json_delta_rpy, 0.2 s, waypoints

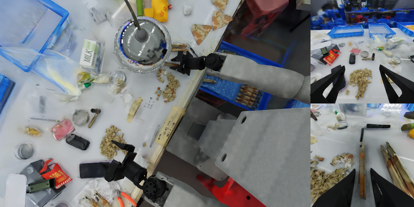R 415 -223 24, 78 26 -57, 31 -95 0, 38. L 447 258 230, 93 2 -35, 2 -100 -3, 89. Camera 358 54 868, 4 -7 -100, -87 -49 0

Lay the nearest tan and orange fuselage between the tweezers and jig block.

{"right": {"position": {"x": 3.4, "y": 1.9, "z": -5.9}, "rotation": {"roll": 0.1, "pitch": 0.1, "yaw": 0.1}, "grip": 0.39}}
